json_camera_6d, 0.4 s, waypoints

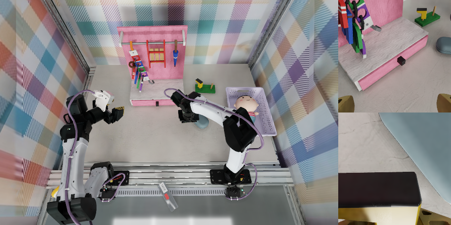R 107 42 980, 11 34 94, 99 -9 -8, 24. L -233 -35 795, 56 -41 72, 79 53 -32, 64. Camera 954, -1 -50 -87
{"right": {"position": [0.107, 0.042, 0.980], "rotation": [-0.062, -0.937, 0.345, 0.992, -0.094, -0.078], "gripper": 0.024}, "left": {"position": [-0.233, -0.035, 0.795], "rotation": [0.250, -0.745, -0.619, 0.789, 0.527, -0.316], "gripper": 0.064}}

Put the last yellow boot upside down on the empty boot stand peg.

{"right": {"position": [0.138, -0.025, 0.994], "rotation": [-0.004, -1.000, -0.002, 0.995, -0.003, -0.097], "gripper": 0.000}, "left": {"position": [-0.232, -0.035, 0.796], "rotation": [0.251, -0.745, -0.618, 0.791, 0.526, -0.312], "gripper": 0.064}}
